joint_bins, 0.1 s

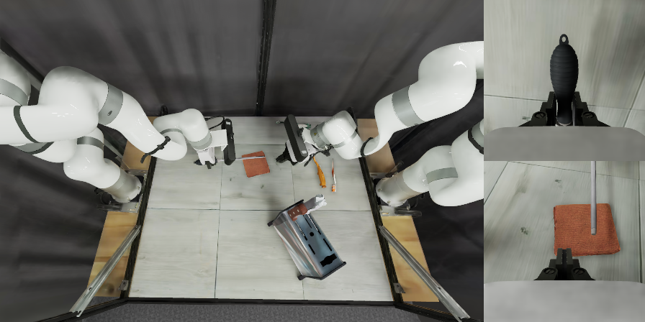R joints -6 6 -9 36 114 23 -136, 113 -89 81, -14 66 -74, 98 21 0, 0. L joints 16 -5 1 25 -6 24 15, 111 192 68, 2 -9 -100, 99 12 1, 19. Camera -276 66 880, 43 0 -90, 1 -100 0

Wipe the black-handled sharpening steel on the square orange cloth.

128 128 128 128 128 128 128 0 127 128 126 128 128 128 120 0
